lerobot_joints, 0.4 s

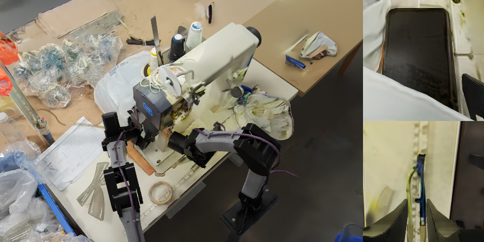R joints 19 91 50 -52 35 104, 251 -215 39, 14 -56 -82, -99 -12 -8, 19. L joints -23 145 111 -11 55 42, 497 -115 44, 6 -91 -40, -100 -4 -7, 87. Camera -175 246 1255, 42 -35 -84, -63 -77 0
{"right_j1.pos": 19.2, "right_j2.pos": 91.1, "right_j3.pos": 49.5, "right_j4.pos": -52.0, "right_j5.pos": 34.6, "right_j6.pos": 104.5, "right_grip.pos": 22, "left_j1.pos": -22.9, "left_j2.pos": 144.6, "left_j3.pos": 111.5, "left_j4.pos": -11.0, "left_j5.pos": 55.1, "left_j6.pos": 42.5, "left_grip.pos": 100}

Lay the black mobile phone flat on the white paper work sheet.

{"right_j1.pos": 19.2, "right_j2.pos": 91.1, "right_j3.pos": 49.5, "right_j4.pos": -52.0, "right_j5.pos": 34.6, "right_j6.pos": 104.5, "right_grip.pos": 7, "left_j1.pos": -22.9, "left_j2.pos": 144.7, "left_j3.pos": 111.4, "left_j4.pos": -10.9, "left_j5.pos": 54.5, "left_j6.pos": 42.9, "left_grip.pos": 97}
